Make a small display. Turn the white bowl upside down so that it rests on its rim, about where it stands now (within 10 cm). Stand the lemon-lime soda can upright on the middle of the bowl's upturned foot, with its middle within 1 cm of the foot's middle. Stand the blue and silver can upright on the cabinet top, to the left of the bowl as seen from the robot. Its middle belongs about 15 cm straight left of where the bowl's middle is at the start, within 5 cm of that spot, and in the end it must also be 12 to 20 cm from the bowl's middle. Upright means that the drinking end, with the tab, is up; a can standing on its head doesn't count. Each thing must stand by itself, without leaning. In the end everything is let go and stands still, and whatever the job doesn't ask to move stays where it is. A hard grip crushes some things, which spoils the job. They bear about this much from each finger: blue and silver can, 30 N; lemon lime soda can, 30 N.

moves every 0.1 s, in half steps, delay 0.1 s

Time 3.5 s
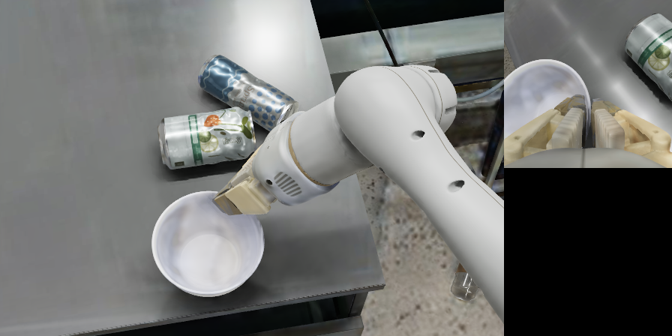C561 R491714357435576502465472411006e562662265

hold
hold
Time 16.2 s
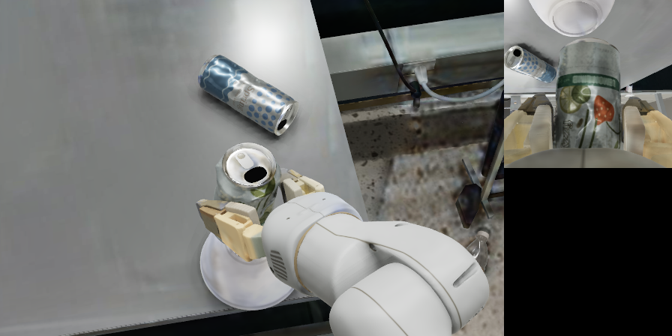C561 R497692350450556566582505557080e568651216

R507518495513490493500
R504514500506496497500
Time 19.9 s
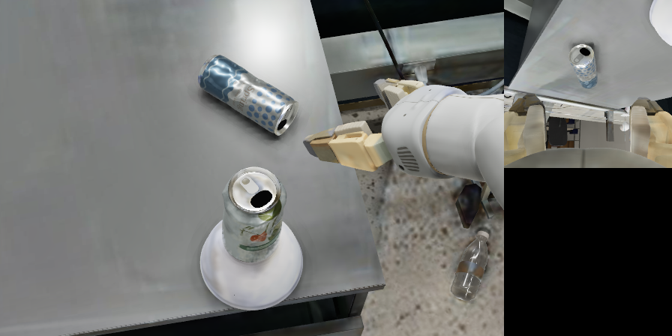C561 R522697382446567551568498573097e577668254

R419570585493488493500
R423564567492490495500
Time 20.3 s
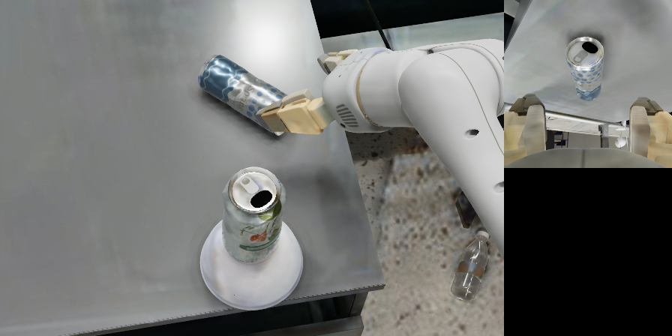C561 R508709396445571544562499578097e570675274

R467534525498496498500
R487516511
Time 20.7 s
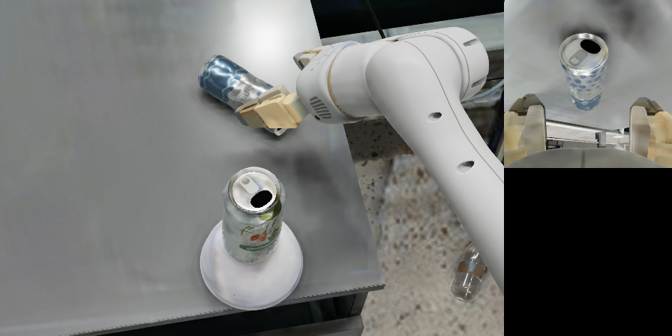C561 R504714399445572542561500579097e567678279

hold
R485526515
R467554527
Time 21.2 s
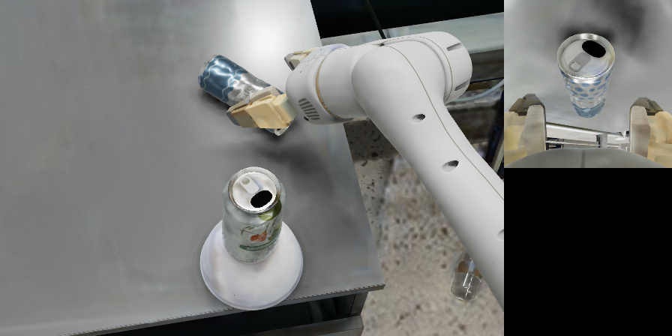C561 R499721403445572543561499579097e566680282

R478530516
R483522510
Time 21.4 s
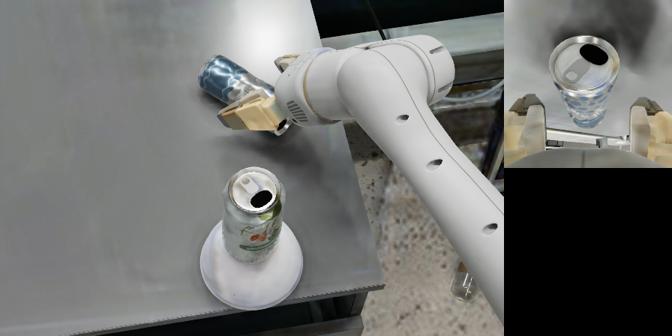C561 R497724405445572543561499579097e565682284

R493510505498498500494
R498504502498498500494
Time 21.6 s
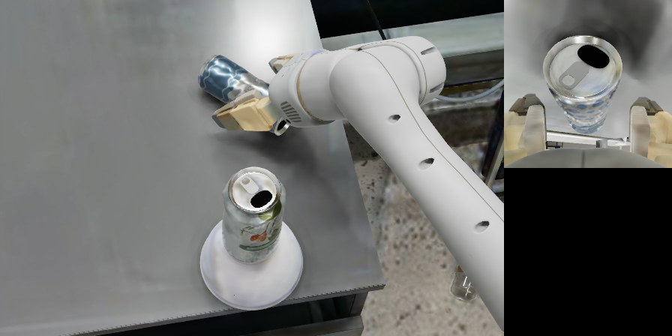C561 R496725405445572542560500580095e564682286

R500500500500500500487
R500500500500500498487
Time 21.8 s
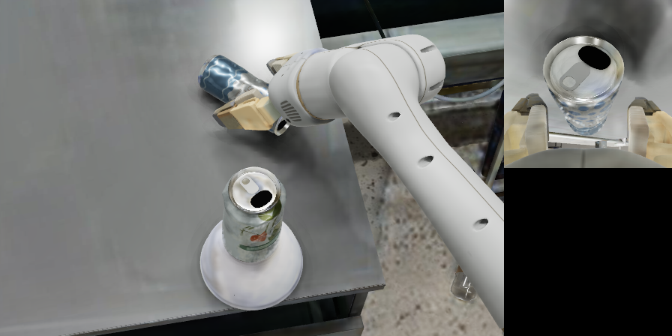C561 R496726406445572542560500580088e564683286

R500500500500500498487
R500496500500500500487
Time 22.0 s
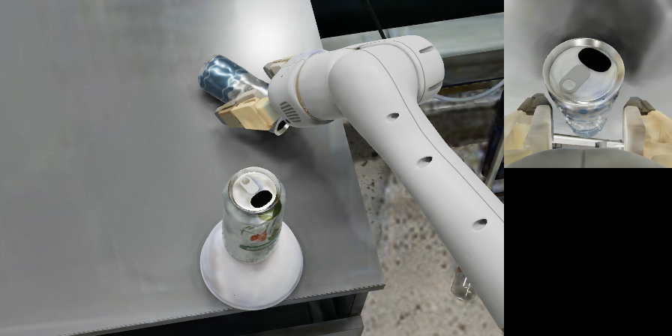C561 R496726406445573542560499580078e564683286

R500496500500500500487
R500498500500500500487
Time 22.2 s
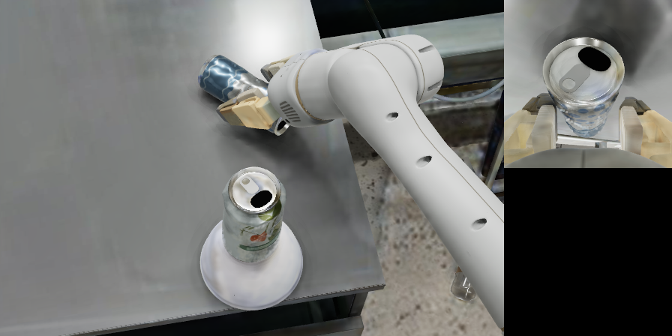C561 R496726406445572542560500580068e564683286

R500498500500500500487
R500498500500500500487
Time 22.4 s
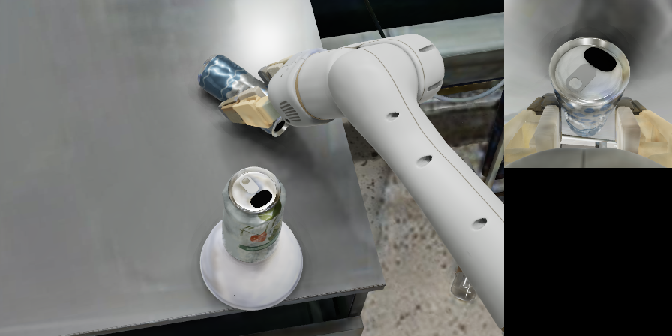C561 R496726406445572542560500580062e564683286

R500498500500500500487
R500500500500500500487
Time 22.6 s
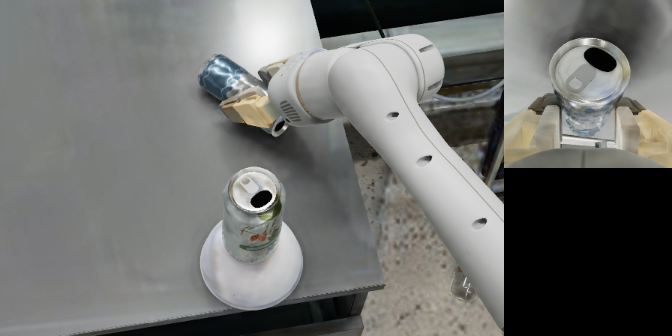C561 R496726406445573542560499580061e564683286

R500500500500500500494
R500500500500500500494
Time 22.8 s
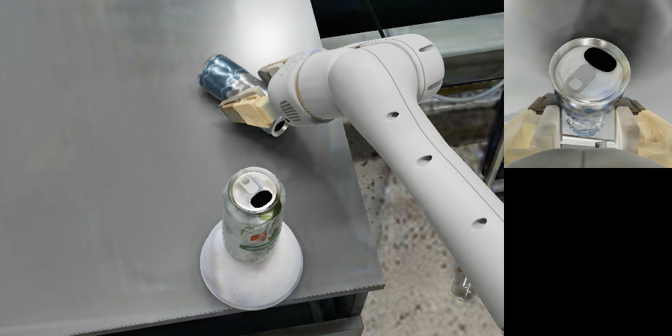C561 R496726406445572542560499580061e564683286

R500460500500500500494
R500420500500500500504
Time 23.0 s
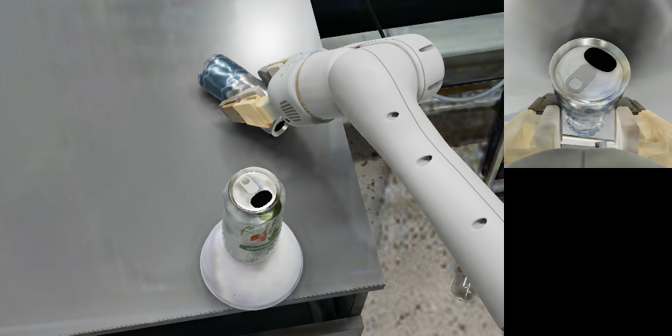C561 R496724405445573541560500580061e563682286

R496436502
R496480500
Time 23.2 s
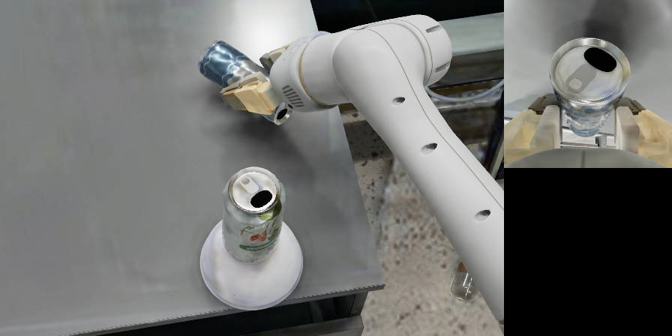C561 R496715406445572542560499580061e562681286

hold
hold
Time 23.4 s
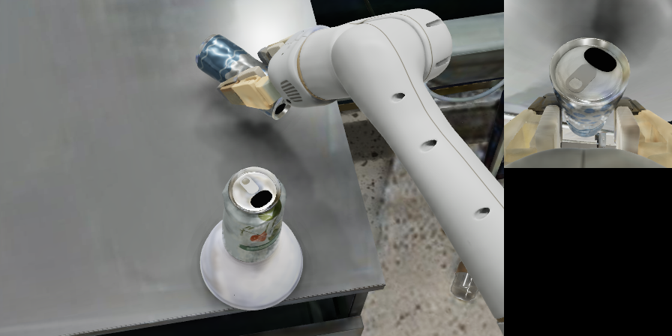C561 R496716405445573542560499580061e561680286

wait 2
R500484500491510507500
R498464500485520513500
R491444491478530518500
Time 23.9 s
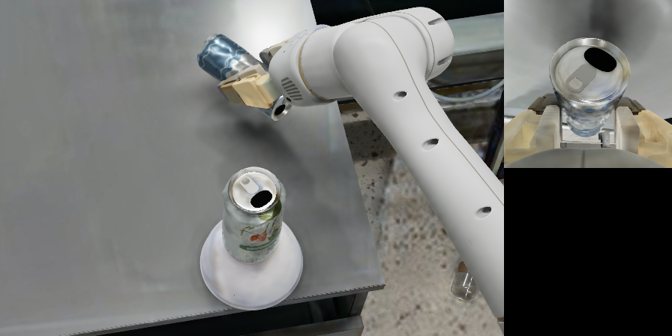C561 R496713406445573541566507575061e561680286

R482436478472536521500
R479432472472538521500
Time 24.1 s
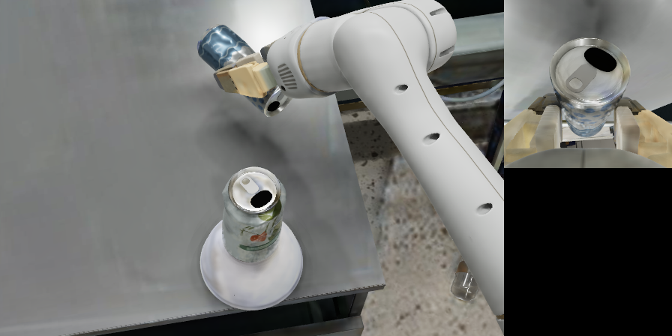C561 R495707404445573541575521563061e559677285

R477432470472536521500
R475434465472536521500
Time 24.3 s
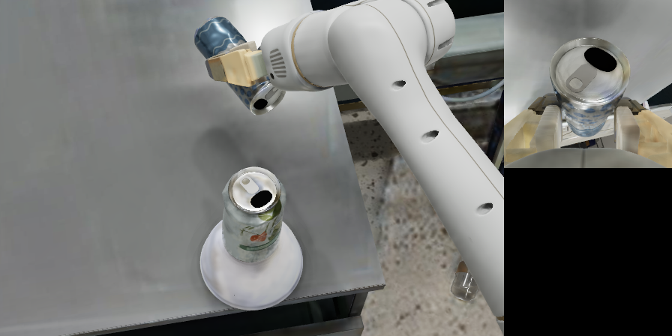C561 R493701400445573541581534548061e558674283

R475434465472538523500
R474438461472536523500
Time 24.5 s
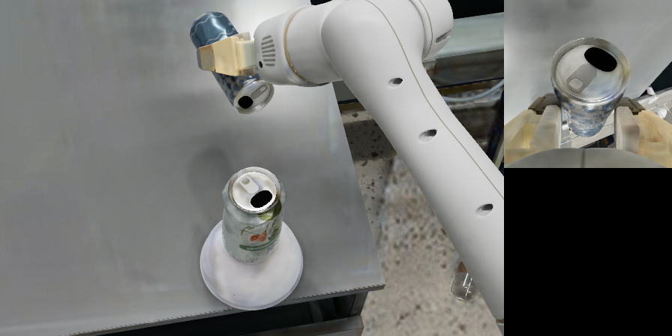C561 R491694397444572541583546531061e557672280

R474440461472536521500
R472444457472536521500
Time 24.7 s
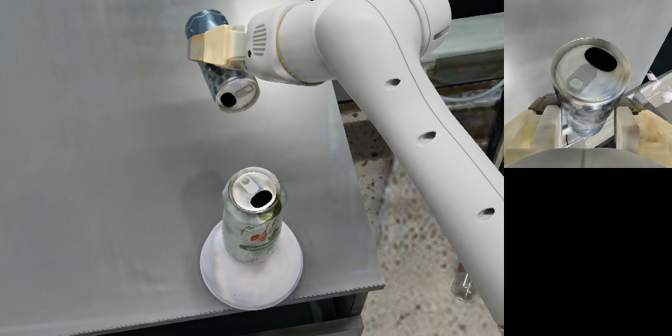C561 R489689394444572540582556513061e556669278

R468448455472536521500
R469454451472538521500
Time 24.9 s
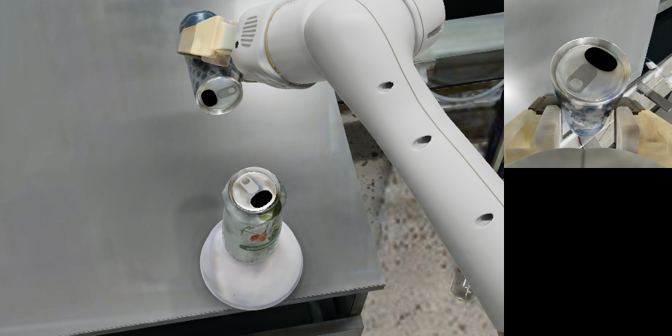C561 R486684389444572540577563495061e556666275

R465460446472536523500
R463468442474536524500
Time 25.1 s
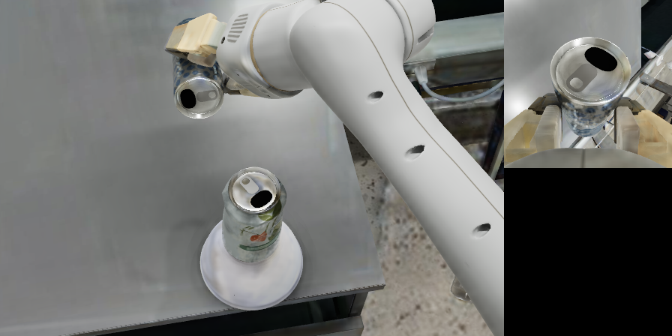C561 R483681384443572540569568476061e556663271

R462476440472536523500
R460484438472536521500
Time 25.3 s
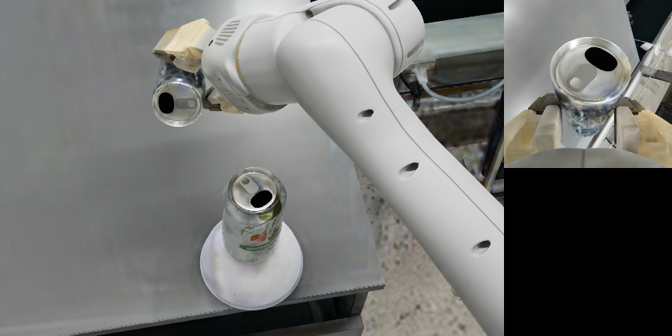C561 R480679378443571540558570458061e556660267

R460492436472538521500
R460504436472536521500
